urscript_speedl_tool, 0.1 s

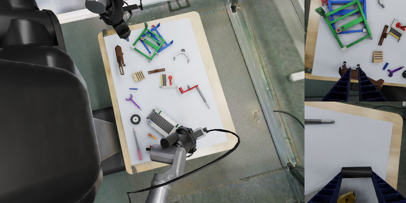R 194 957 -5, 52 81 29, 49 0 -87, 62. L -117 841 442, 27 96 -7, 49 -20 -85, 17. Camera 995, 0 99 17, 100 0 0

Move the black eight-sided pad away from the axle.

speedl(in_tool([-0.042, 0.014, 0.040, -0.03, -0.03, 0.00]), a=5) # right
rq_move(205) # right
speedl(in_tool([0.000, 0.000, 0.000, 0.00, 0.00, 0.00]), a=5) # left
rq_move(213) # left
